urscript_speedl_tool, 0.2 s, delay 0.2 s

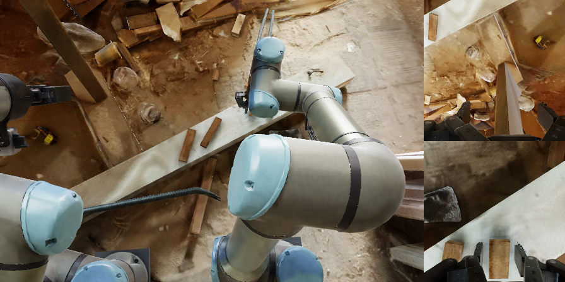R 179 955 442, 2 100 -8, -100 3 9, 43. L -316 555 284, -4 87 49, -100 0 -8, 87. Camera 1067, 4 95 32, 100 -4 0

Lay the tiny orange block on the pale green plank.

speedl(in_tool([-0.086, 0.063, -0.095, 0.01, -0.01, 0.00]), a=5) # right
rq_move(130) # right
speedl(in_tool([0.000, 0.000, 0.000, 0.00, 0.00, 0.00]), a=5) # left
rq_move(1) # left
